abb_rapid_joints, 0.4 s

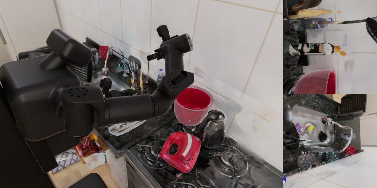R joints -85 -19 63 -72 -45 44 56, 560 111 351, 0 82 -57, 100 -3 -3, 2. L joints 2 40 -46 -135 28 15 50, 429 56 184, 97 -19 -16, -20 -98 0, 28. Camera -117 -669 890, 49 62 -61, 78 -63 -1
T_ROB_R: MoveAbsJ [-85.4,-19.3,63.0,-72.4,-45.0,43.6,56.2], vmax, fine, tool0;
T_ROB_R: g_MoveTo 1.9;
T_ROB_L: MoveAbsJ [1.7,40.4,-46.3,-135.1,28.2,15.1,49.6], vmax, fine, tool0;
T_ROB_L: g_MoveTo 28.3;

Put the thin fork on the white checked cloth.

T_ROB_R: MoveAbsJ [-84.7,-21.6,62.8,-71.7,-46.3,44.4,59.1], vmax, fine, tool0;
T_ROB_R: g_MoveTo 0.0;
T_ROB_L: g_MoveTo 29.5;
